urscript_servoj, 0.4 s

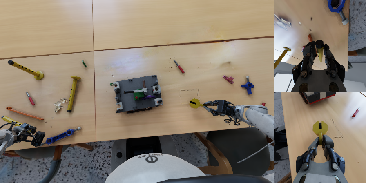R joints -12 -7 -37 -77 -62 -33 -52, 292 -374 64, 34 81 -47, 92 -39 -1, 10. L joints 64 10 -25 -89 122 -25 24, 244 633 87, 16 8 -98, -89 44 -11, 23. Camera 238 32 909, 20 -2 -98, -9 -100 0
servoj([-0.2129, -0.1281, -0.6405, -1.3510, -1.0862, -0.5819, -0.9094]) # right
rq_move(233) # right
servoj([1.1118, 0.1779, -0.4431, -1.5457, 2.1350, -0.4303, 0.4270]) # left
rq_move(206) # left

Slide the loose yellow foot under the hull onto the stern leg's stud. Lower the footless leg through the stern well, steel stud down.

servoj([-0.1881, -0.2766, -0.6178, -1.2820, -1.1048, -0.6315, -0.9046]) # right
rq_move(255) # right
servoj([1.0695, 0.2462, -0.4504, -1.6210, 2.0364, -0.3945, 0.4726]) # left
rq_move(255) # left
